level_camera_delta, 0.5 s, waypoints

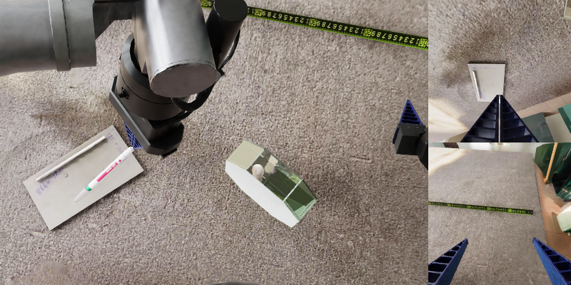R 306 653 229, 7 58 81, 100 -1 -8, 103. L -112 742 208, -22 97 -13, 59 2 -80, 5. Camera 860, 0 96 27, 100 0 0

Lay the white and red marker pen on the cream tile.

L476547505481504523495
